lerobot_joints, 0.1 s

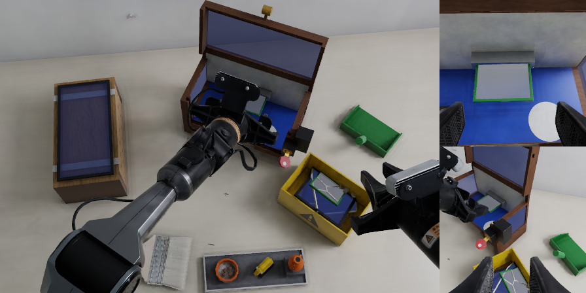R joints 15 45 -35 1 25 0, 261 -236 274, 85 22 -48, 24 -97 -1, 30. L joints -39 130 -100 20 19 -26, 481 -74 121, 65 -38 -66, -51 -86 -1, 77. Camera 4 33 950, 44 -6 -89, -13 -99 0
{"right_j1.pos": 14.6, "right_j2.pos": 44.9, "right_j3.pos": -35.0, "right_j4.pos": 0.5, "right_j5.pos": 25.0, "right_j6.pos": -0.1, "right_grip.pos": 30, "left_j1.pos": -39.2, "left_j2.pos": 130.3, "left_j3.pos": -100.1, "left_j4.pos": 19.9, "left_j5.pos": 19.2, "left_j6.pos": -25.9, "left_grip.pos": 77}

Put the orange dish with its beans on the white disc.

{"right_j1.pos": 14.6, "right_j2.pos": 44.9, "right_j3.pos": -35.0, "right_j4.pos": 0.5, "right_j5.pos": 25.0, "right_j6.pos": -0.1, "right_grip.pos": 31, "left_j1.pos": -41.4, "left_j2.pos": 123.8, "left_j3.pos": -92.3, "left_j4.pos": 13.6, "left_j5.pos": 17.6, "left_j6.pos": -20.9, "left_grip.pos": 70}
